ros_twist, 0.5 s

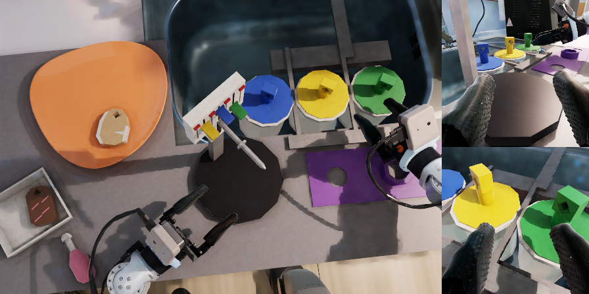R 339 -277 54, 90 22 -37, 23 -97 0, 50. L 263 27 78, 43 -90 7, -90 -43 0, 53. Camera 163 45 803, 25 -7 -97, -28 -96 0

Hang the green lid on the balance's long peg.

right_twist: {linear: {x: 0.003, y: -0.047, z: -0.004}, angular: {x: 0.01, y: 0.01, z: 0.03}}
right_gripper: {position: 0.050}
left_twist: {linear: {x: 0.000, y: 0.000, z: 0.000}, angular: {x: 0.00, y: 0.00, z: 0.00}}
left_gripper: {position: 0.054}
